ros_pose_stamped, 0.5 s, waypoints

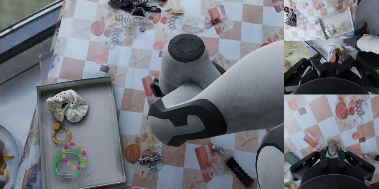R 404 -111 33, -1 0 -100, -39 -92 1, 37. L 335 300 328, 3 1 -100, -100 4 -2, 85. Camera 86 -73 952, 34 5 -94, 14 -99 0
right_pose: {position: {x: 0.4038, y: -0.1110, z: 0.0325}, orientation: {x: 0.980, y: -0.198, z: -0.005, w: 0.003}}
right_gripper: {position: 0.0372}
left_pose: {position: {x: 0.3355, y: 0.3003, z: 0.3279}, orientation: {x: -0.694, y: 0.720, z: -0.004, w: 0.014}}
left_gripper: {position: 0.0849}

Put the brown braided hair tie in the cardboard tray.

right_pose: {position: {x: 0.3287, y: 0.0069, z: 0.0878}, orientation: {x: 0.886, y: -0.463, z: -0.002, w: 0.001}}
right_gripper: {position: 0.0002}
